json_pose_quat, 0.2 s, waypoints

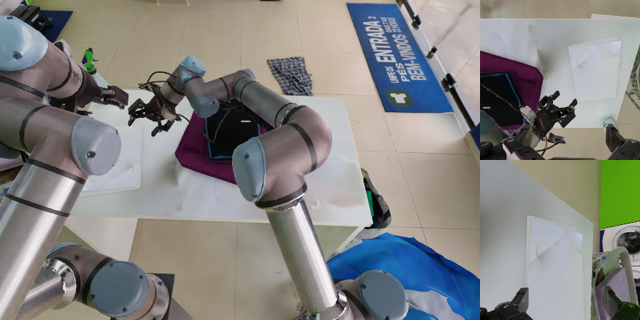R 533 388 149, -29 67 -69, -11 69 71, 87. L 373 371 439, 49 2 -87, 0 100 2, 88. Camera -129 42 964, 56 -1 -83, 2 -100 2
{"right": {"position": [0.533, 0.388, 0.149], "rotation": [0.116, 0.106, -0.912, -0.378], "gripper": 0.087}, "left": {"position": [0.373, 0.371, 0.439], "rotation": [0.251, 0.004, 0.968, 0.010], "gripper": 0.088}}

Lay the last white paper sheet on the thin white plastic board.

{"right": {"position": [0.534, 0.387, 0.157], "rotation": [0.112, 0.108, -0.913, -0.378]}, "left": {"position": [0.374, 0.371, 0.439]}}
